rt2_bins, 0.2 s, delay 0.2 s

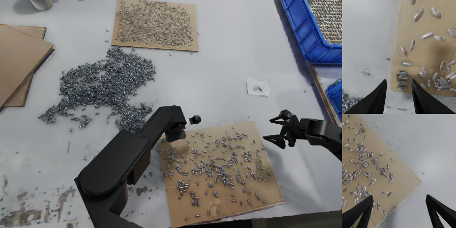R 483 -194 113, 36 50 -79, 82 -57 1, 79. L 503 187 49, 0 -2 -100, -97 -24 1, 38. Camera 259 284 820, 39 -12 -91, -8 -99 10

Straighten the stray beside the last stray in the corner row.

0 128 128 128 128 128 128 51 126 128 123 128 127 128 153
